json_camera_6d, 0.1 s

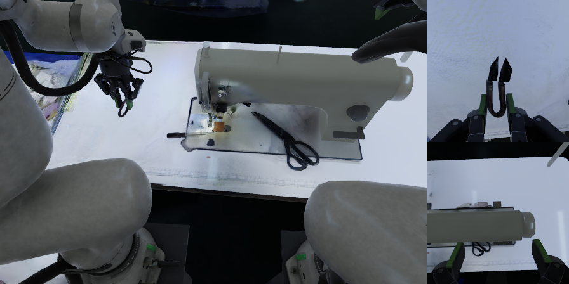R 326 -215 494, 6 3 100, 100 6 -7, 91. L -261 -113 856, -2 70 72, 98 16 -13, 30. Camera 723, -3 -51 -86
{"right": {"position": [0.326, -0.215, 0.494], "rotation": [0.067, -0.997, 0.029, 0.996, 0.065, -0.067], "gripper": 0.091}, "left": {"position": [-0.261, -0.113, 0.856], "rotation": [0.210, -0.700, 0.682, 0.977, 0.163, -0.134], "gripper": 0.030}}

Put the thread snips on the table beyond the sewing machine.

{"right": {"position": [0.326, -0.215, 0.494], "rotation": [0.067, -0.997, 0.029, 0.996, 0.065, -0.067], "gripper": 0.091}, "left": {"position": [-0.293, -0.111, 0.856], "rotation": [0.224, -0.715, 0.662, 0.974, 0.179, -0.136], "gripper": 0.000}}
